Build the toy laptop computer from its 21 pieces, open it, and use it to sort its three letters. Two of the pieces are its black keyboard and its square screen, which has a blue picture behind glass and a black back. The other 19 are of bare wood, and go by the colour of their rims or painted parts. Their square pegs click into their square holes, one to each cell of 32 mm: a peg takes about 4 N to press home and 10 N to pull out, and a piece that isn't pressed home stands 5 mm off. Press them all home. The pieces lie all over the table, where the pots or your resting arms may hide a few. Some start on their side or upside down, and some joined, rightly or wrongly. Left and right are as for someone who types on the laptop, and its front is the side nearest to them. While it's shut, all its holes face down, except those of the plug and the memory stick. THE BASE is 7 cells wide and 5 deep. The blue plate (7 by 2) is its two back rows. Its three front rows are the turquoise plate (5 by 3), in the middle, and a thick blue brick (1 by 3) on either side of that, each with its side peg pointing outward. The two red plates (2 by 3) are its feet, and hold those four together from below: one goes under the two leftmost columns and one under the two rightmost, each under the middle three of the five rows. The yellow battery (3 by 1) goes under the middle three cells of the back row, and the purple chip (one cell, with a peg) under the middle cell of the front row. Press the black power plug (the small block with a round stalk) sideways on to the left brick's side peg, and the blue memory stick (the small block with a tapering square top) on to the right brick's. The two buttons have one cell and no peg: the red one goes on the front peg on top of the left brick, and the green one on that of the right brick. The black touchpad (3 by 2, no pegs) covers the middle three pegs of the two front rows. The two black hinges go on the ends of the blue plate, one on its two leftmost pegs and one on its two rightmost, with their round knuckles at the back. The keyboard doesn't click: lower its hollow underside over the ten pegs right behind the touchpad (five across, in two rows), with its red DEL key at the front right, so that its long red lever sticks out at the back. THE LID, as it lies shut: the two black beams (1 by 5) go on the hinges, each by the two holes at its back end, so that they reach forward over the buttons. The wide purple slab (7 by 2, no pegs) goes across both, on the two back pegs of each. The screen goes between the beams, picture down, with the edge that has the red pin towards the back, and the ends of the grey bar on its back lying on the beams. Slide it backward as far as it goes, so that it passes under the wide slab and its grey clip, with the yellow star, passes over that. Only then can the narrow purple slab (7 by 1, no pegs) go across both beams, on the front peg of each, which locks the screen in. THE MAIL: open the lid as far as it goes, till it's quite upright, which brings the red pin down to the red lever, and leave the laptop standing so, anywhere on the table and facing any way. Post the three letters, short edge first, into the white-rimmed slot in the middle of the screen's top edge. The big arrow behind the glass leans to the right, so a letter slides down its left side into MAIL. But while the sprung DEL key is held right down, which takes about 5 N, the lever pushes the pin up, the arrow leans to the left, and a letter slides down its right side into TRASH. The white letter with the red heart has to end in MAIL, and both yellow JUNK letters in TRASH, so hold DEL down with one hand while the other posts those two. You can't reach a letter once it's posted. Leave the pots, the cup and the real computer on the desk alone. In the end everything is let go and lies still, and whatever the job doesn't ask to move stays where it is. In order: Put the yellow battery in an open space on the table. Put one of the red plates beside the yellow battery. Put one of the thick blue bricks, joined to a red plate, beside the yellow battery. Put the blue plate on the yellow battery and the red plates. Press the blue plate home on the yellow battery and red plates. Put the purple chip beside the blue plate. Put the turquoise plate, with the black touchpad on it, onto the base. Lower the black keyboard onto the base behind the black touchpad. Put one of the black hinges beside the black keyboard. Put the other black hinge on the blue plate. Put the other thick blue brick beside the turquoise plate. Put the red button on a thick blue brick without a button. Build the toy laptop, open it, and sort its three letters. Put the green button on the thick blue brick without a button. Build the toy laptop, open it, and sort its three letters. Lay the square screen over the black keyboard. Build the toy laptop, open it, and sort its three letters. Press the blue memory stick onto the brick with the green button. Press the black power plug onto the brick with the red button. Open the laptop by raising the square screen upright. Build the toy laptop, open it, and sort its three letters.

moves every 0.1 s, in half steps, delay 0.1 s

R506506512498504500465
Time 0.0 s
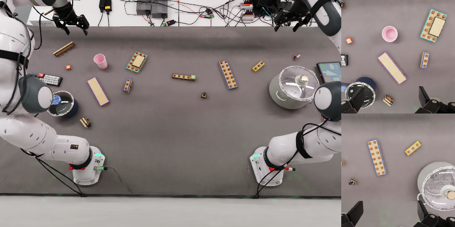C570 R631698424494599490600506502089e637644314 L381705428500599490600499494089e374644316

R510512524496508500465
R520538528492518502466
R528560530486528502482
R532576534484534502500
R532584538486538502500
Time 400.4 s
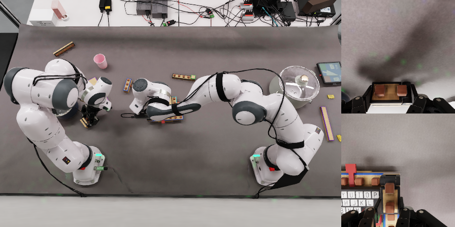C570 R462792355500600500400500493031e574690330 L359807343446570454566501425064e392650325

R504508498
R504510498
R504510496
R506514496500500496490
R506516496
R506520498
R504524502
R504524502500498500490
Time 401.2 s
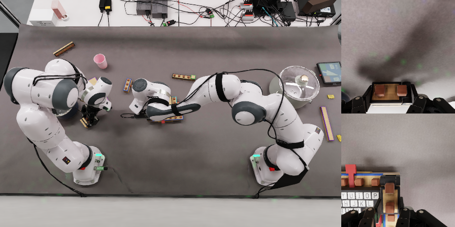C570 R462792355501600500400501494031e574690329 L359807343446570454566501425064e392650325

R502524502
R502524502
R502524502
R502524502
R502524502
R502524502
R502524502
R502524502
R502524502
R502524502
R502524502
R502524502
R502524502
R502524502
R506526498
R510530494
R508528498
R506528504
R504526508500500502490
R500526512
R500526512
R498526512
R500528506
R502528498500498500490
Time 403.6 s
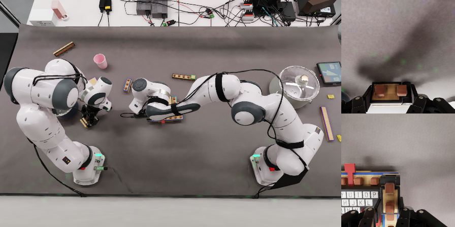C570 R461792356501600500400501494031e573691329 L359807343446570453566501425064e392650325

R506528494500496498490
R508530488
R506528492
R504528494500498500490
R506528496
R506528498
R506528498
R506528498
R506528498
R506528498
R506528498
R506528498
R506528498
R506528498
R506528498
R506528498
R506528498
R506528498
R506528498
R510520494
R512512492500496498490
R514512492
R516512490
R518512490
R520512488
R520512488
R522512486
R516512494500498500490
R510510498500500502490
R506508502
R502508506500502504490
R500506508
R502508504500500502490
R506512498500498500490
R506512496
R506512496
R506512496
R506512496
R506512496
R506512496
R506512496
R506512496
R506512496
R506512496
R506512496
R506512496
R506512496
R506512496
R504502498
R500494500502498500490
R500486500
R500478500
R502476500
R502474498
R504474498
R504474498
R506474498
R506474500
R506474500
R506474500
R506474500
R506474500
R506474500
R506478500
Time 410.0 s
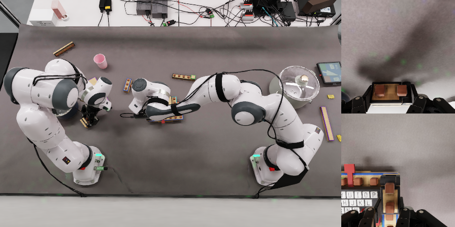C570 R461790355500600501400500494031e574690329 L359807343446570453566501425064e392650325

R506484500
R506494500
R506502502
R506506504
R504506506
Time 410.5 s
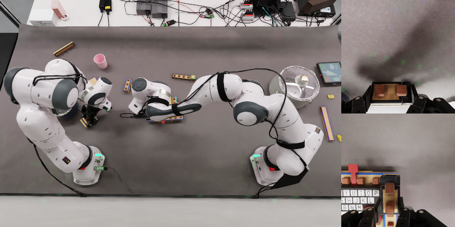C570 R461788355500600501400500493031e574688329 L359807343446570453566501425064e392650325

R502504506
R500502504
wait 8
R498506502498500500490
R498512504
R496514504
R496516502
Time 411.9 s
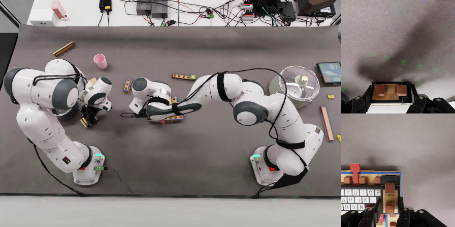C570 R462789356501600501400501493031e574688329 L359807343446570453566501425064e392650325

R496518500
R494516502
R492512504
R490510504
R490510504
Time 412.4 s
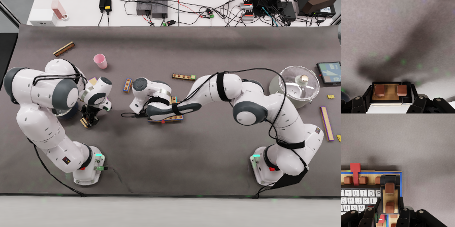C570 R463790356501600501400501493031e574689329 L359807343446570453566501425064e392650325

R490510504
R490510504
R490510502
R490510502
R492510500
R492510500
R494510498
R494510498
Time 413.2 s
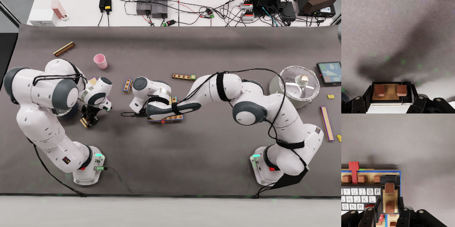C570 R462790357501600501400501494031e574689329 L359807343446570454566501425064e392650325

R496508496
R496508496
R496508496
R496508496
R496508496
R496508496
R496508496
R496508496
R496506496
R496504496
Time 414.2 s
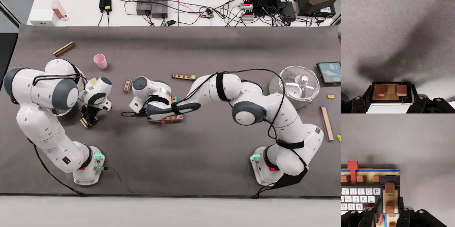C570 R462790357501600500400501493031e574690329 L359807343446570454566501425064e392650325

R496504496
R498504496
R498504496
R498504496
R498504496
R498504496
R498504496
R498504496
R498504498
hold
R498498504
R498494506
R500494504
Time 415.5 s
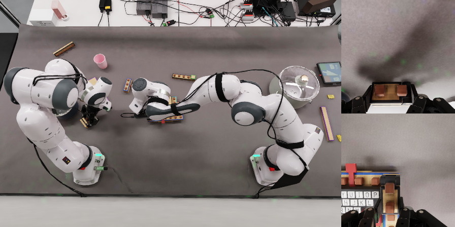C570 R462792356501600500400501493031e573691329 L359807343446570454566501425064e392650325

R500494504
R500494504
R500494504
R500494504
R500494504
R500494504500502502490
R500494506
R500494506
R500494504
R500494504
R500494504
R500494504
R500494504
R500494504
R500494504
R502494502
R502494502
R504494502
R504496500
R504496500
R504496500
R504496500
R506496500
R506496500
R506496500
R508496500500504500490
R508496498
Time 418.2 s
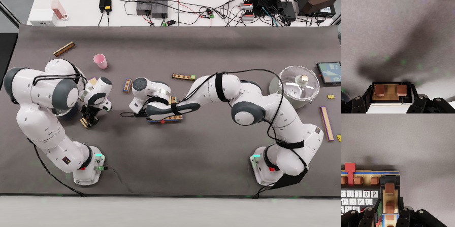C570 R461792356500600500400500494031e573691330 L359807343446570454566501425064e392650325

R510496498
R510496498
R510496498
R510496498
R510496498
R510496498
R510496498
R510496498
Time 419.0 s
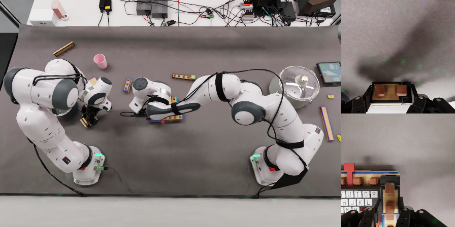C570 R461792356499600500400499495031e574690330 L359807343446570454566501425064e392650325

R510496496
R506496496
R504496496
R502498496
R502500496
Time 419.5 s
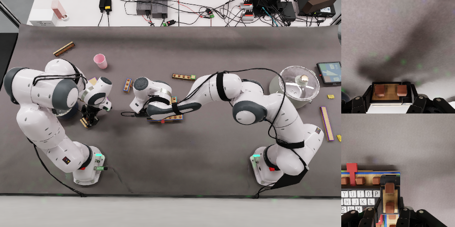C570 R462791356499600500400499495031e574689330 L359807343446570454566501425064e392650325

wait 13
R504506498
R506512496498500496490
R506514496
R504512498
R504512500
R502510502
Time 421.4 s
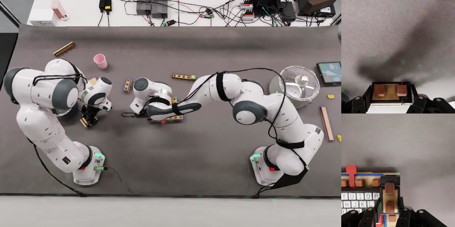C570 R462792355500600499400500495031e574689330 L359807343446570454566501425064e392650325

R502510502
R500514502
R500516504
R498520504
R498524504500498498490
R496524504
R496524504
R496524504
R496524504
R496524504
R496524504
R496524504
R496524504
R496524504
R496524504
R496524504
R496524504
R496524504
R496524504
R496524504
R492518508
R488510512500498500490
R486510514
R484510514
R482510516
R482510518
R488512510
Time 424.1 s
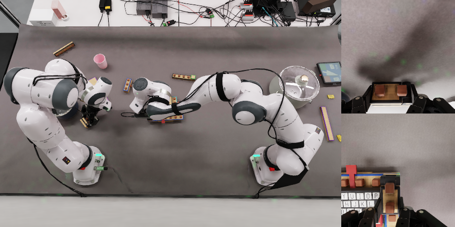C570 R462792356501600499400501496031e574690330 L359807343446570454566501425064e392650325

R494514504502494500490
R498514496502494498490
R502514492502492496490
R504514490502492496490
R500508498502496500490
